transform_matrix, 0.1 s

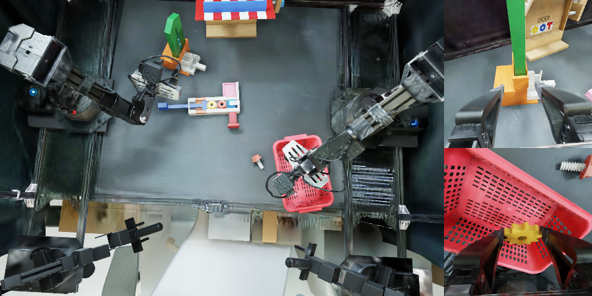R -181 -250 78, 3 0 -100, 73 68 2, 51. L 117 172 110, 90 -30 -31, -32 -95 -2, 45. Camera -311 -21 1048, 18 1 -98, 6 -100 0
right matrix: -0.679 0.733 0.025 -0.181 0.734 0.680 -0.005 -0.250 -0.021 0.015 -1.000 0.078; gripper: 0.051
left matrix: 0.288 -0.319 0.903 0.117 -0.116 -0.948 -0.297 0.172 0.951 -0.019 -0.310 0.110; gripper: 0.045

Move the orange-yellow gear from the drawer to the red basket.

right matrix: -0.685 0.727 0.053 -0.175 0.726 0.687 -0.041 -0.259 -0.067 0.010 -0.998 0.033; gripper: 0.039
left matrix: 0.288 -0.318 0.903 0.117 -0.117 -0.948 -0.297 0.172 0.951 -0.020 -0.310 0.110
